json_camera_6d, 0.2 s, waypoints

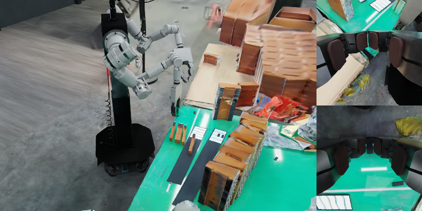R 135 68 2205, 0 83 56, 42 -51 75, 27. L 239 -186 2249, 21 97 -9, -92 17 -36, 13. Base. Camera 1313, 0 -83 -56
{"right": {"position": [0.135, 0.068, 2.205], "rotation": [-0.910, -0.235, 0.342, 0.415, -0.513, 0.751], "gripper": 0.027}, "left": {"position": [0.239, -0.186, 2.249], "rotation": [0.333, -0.156, -0.930, -0.919, 0.165, -0.357], "gripper": 0.013}, "base": [0.000, 0.000, 0.000]}

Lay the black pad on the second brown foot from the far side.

{"right": {"position": [0.134, 0.068, 2.205], "rotation": [-0.912, -0.232, 0.339, 0.411, -0.513, 0.754], "gripper": 0.029}, "left": {"position": [0.239, -0.186, 2.250], "rotation": [0.334, -0.156, -0.930, -0.919, 0.165, -0.358], "gripper": 0.012}, "base": [0.000, 0.000, 0.000]}
